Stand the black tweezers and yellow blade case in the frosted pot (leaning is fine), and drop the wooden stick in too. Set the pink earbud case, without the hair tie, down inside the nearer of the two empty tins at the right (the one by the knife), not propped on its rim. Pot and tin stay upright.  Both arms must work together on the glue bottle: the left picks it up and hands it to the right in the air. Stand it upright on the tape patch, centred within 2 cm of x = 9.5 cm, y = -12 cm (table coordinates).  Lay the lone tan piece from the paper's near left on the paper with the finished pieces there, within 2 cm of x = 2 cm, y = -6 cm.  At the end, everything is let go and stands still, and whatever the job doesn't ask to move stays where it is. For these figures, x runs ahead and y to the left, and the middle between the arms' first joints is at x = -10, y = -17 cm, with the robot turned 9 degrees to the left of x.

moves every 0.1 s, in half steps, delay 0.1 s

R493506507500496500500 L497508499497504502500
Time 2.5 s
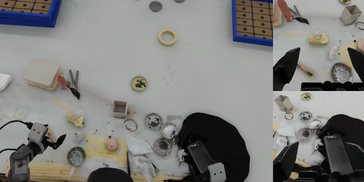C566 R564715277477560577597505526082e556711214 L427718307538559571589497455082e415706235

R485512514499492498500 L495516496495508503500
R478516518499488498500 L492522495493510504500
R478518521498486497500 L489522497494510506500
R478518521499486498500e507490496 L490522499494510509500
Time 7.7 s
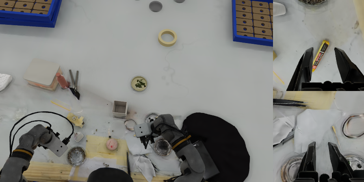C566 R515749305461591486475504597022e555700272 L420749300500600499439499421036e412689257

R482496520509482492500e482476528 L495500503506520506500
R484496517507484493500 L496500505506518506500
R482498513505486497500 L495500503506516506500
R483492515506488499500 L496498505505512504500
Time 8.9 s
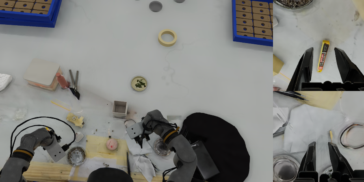C566 R512753308475595482455505589022e547697278 L420751299496600505422500437036e412688256

R487490517508490498500 L495498503505508504500
R490488518508492498500 L496496505504508502500
R492488517510490496500 L496498505504508502500
R489490516510486496500e487480513 L496498505504508502500
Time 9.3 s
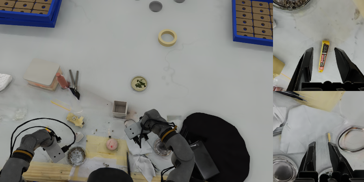C566 R511754309477596482452504587022e545696279 L420752299495600506420500441036e412688256

R489492516510484496500e485478514 L497498507505510504500
R490492514508486498500 L496500505504510502500
R487490510506492501500 L496498505504508502500
R488486512506496501500 L498498504
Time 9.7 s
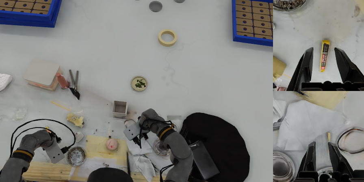C566 R511755309482597483445505583022e544695281 L419752300494600508417500445036e412688256

R490482514506498501500 L498496504
R490482514506498501500 L498496504
R490484514507498503500 L498496504
R488484512505498504500 L498494504
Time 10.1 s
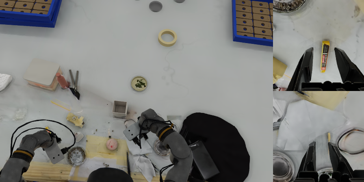C566 R511755309483597483445505583022e544695281 L420752299495600508416500446036e412688256

R488484512505498504500 L496494505
R491484512 L496494505
R491484512 L497494507
R490484511 L497494507
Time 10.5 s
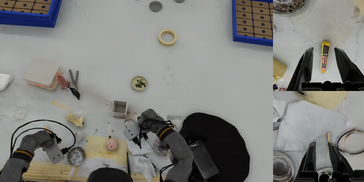C566 R511755309483597483444504583022e544695281 L420752299495600508416500446036e412688256

R488484512 L496494505
R488484512 L497494507
R491484512 L497494507
R491484512 L497494507
R491484512 L497494507
R490484511 L497494507
R490484511 L497494507
R488484512 L497494507
R491484512 L496494505
R491484512 L496496505
R491484512 L498496504
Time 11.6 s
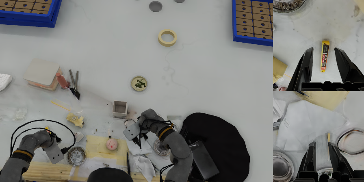C566 R511755309483597483444504583022e544695281 L419752299494599509416500446036e412688256

R491484512
R491484512
R491484512
R488484512
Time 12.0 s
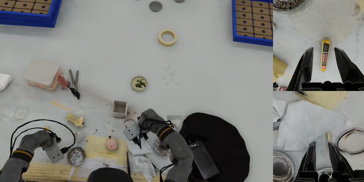C566 R511755310483597483444504583022e543695281 L419752300494599509416500446036e412688256

R490486511
R493490507
R493492504
R493492504
R493492504 L498506501
R494492506 L494512501
R494492506 L496512500
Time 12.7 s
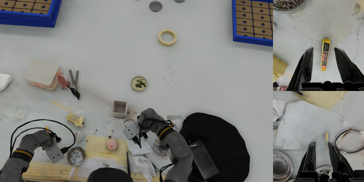C566 R510754310482597484444503583022e543694281 L419752300494599509416500446036e412688256

R494492506 L497514499
R493492504 L496516498497502499500
R493492504 L497516499
R493492504 L494516499
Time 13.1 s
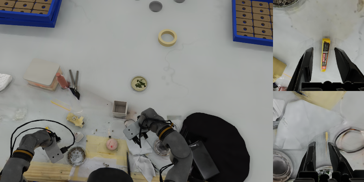C566 R510754310482597484444503583022e543694281 L418753301494599510415500447036e412689257

R493492504 L494518499498502501500
R493492504 L496516498
R493492504 L500514496
R493492504 L502514496
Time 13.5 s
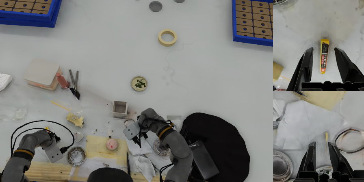C566 R510754310482597484444503583022e543694281 L417755301493599510415499447036e412691257

R494492506 L502514496
R494492506 L501516494
R494492506 L500516496
R493492504 L502518496
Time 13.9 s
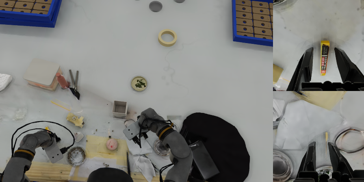C566 R510754310482597484444503583022e543694281 L417756301493599510415500448036e412692257

R493492504 L500500500500500500500
R495494503 L500500500
R495494503
R495494503 L501502497
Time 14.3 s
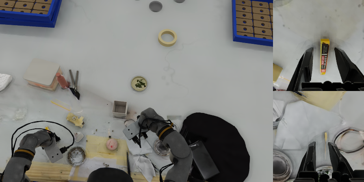C566 R510753311482597485444503583022e543694281 L417756302493599511415499448036e412692258

R495494503 L503504498
R495494503 L503504498
R495498503 L503504498
R495502503 L502504496
R496506505500498500500 L504504495
R498508504 L504504495
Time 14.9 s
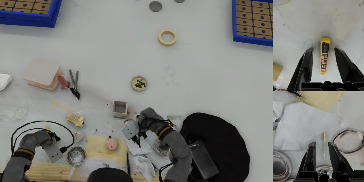C566 R509753311481597485444502583022e543694281 L417756302493599511415500448036e412692258

R499506503 L502504496
R502508503502496499500 L502504496
R502510503 L502504496
R502510503 L502504496
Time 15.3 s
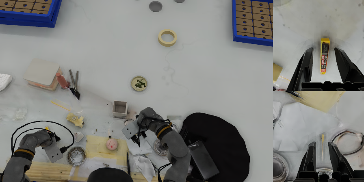C566 R508754311480597484443502582022e541695282 L417756302493599511415499448036e412692258

R504512502501496497500 L502504496
R503512501 L502504496
R503512501 L502504496
R506512501 L502504496
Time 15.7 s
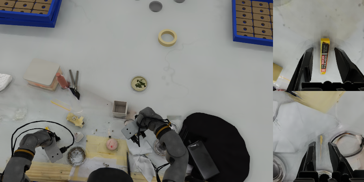C566 R508755312480597484442501581022e540695282 L417756302493599511415499448036e412692258

R504510500 L502504496
R507510500 L502504496
R506512499 L502504496
R506512499 L503504498
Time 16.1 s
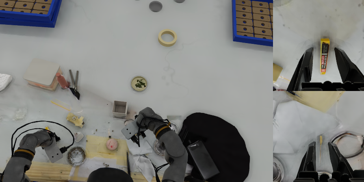C566 R508756312480597484442501581022e539696282 L417756302493599511415499448036e412692258

R506512499 L503502498
R504510500e495496503
R504510500e495494503
R503510498
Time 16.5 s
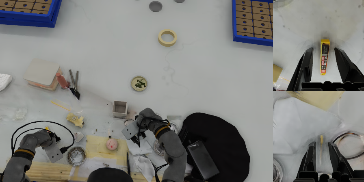C566 R508758312481597485441501581022e539696282 L417756302493599510415499448036e412692258

R503512498
R500500500
hold
R501498497
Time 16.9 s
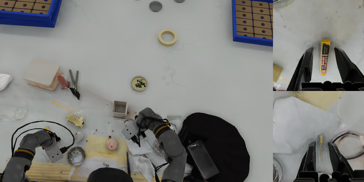C566 R508758312481597485441501580022e538695282 L417756302493599510415500448036e412692258

hold
hold
hold
hold
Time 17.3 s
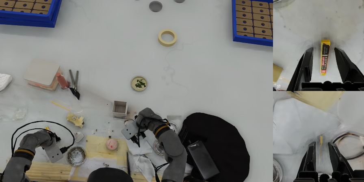C566 R508758312481597484441502581022e538695282 L417756302493599510415500448036e412692258

hold
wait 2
R501504502
R501506502
R500506500501500502495 L500500500500500500495
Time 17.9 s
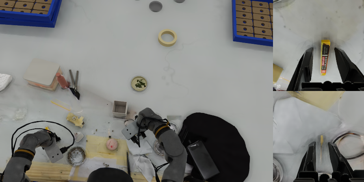C566 R508758312482597484441502581022e538695282 L417756302493599510415500448036e412692258

R500504500501500502495 L500500500500500500495
R501504497500500500495 L499500498500500500490
R501504497500500500495 L500500500500500500490
R501504497500500500495 L500500500500500500490
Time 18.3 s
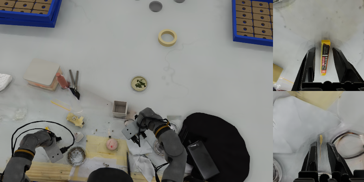C566 R508758312481597485441501581016e538695282 L417756302494599510415500448026e412692258

R501504497500500500495 L497500499500500500490
R502506499499500498495 L499500498500502500490
R502506499499500498495 L499500498501502502492
R502504499499500498495 L497500499499500503494
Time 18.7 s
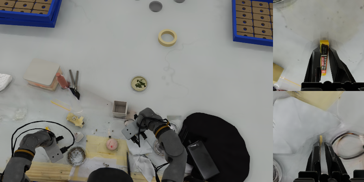C566 R508758312481597485441501581007e539695282 L417756302494599511415501448014e412692257

R501504497500500500495 L496500500499500503495
R501504497 L497500499499500503495
R502504499 L500500500500502500505
R502506499
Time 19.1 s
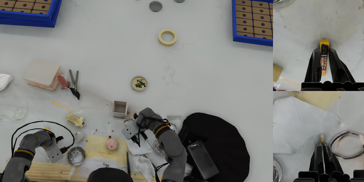C566 R508758312481597485441501581002e539695282 L417756301494599510415500448013e412691257

R495488503495514508509 L498472501
R487472506491528515500 L498444501
R481464507488534519500 L502448503
R479466508490528518500 L510468508
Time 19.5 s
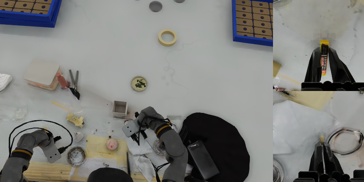C566 R507755314475596485449500586002e539695282 L416752300492599509415498447013e412689257

R479470511491524515500 L510488508
R483474510492520514500 L502488508
R482472513494522513500 L500490507
R483472515495522515500 L501490509
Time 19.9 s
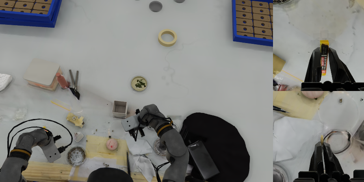C566 R504751315465593485462501592002e540694282 L417750301493599509415499448013e412687257

R482470516495522515500 L502492508
R482472513495520515500 L502492508
R484472517498520515500 L502492508
R483470518496522517500 L502492508
